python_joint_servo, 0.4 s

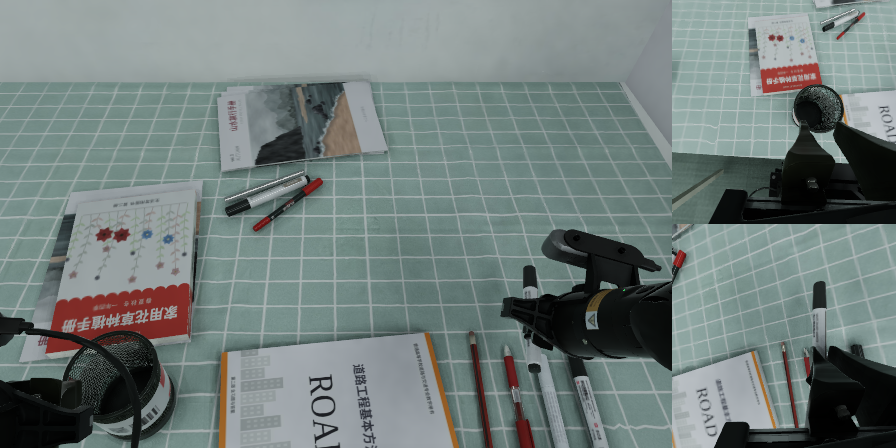R joints 22 77 -32 -7 21 41, 268 -205 71, 44 10 -89, -20 -96 -20, 15. L joints -35 35 -30 23 62 -40, 164 274 157, 56 -2 -83, -2 -100 1, 36. Camera 18 29 568, 63 -1 -78, -1 -100 0
right.servo_j([0.388, 1.340, -0.554, -0.114, 0.364, 0.707])
right.gripper.move(0.015)
left.servo_j([-0.612, 0.605, -0.532, 0.405, 1.081, -0.697])
left.gripper.move(0.036)

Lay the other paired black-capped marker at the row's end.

right.servo_j([-0.002, 1.123, -0.348, 0.476, 0.434, -0.273])
right.gripper.move(0.000)
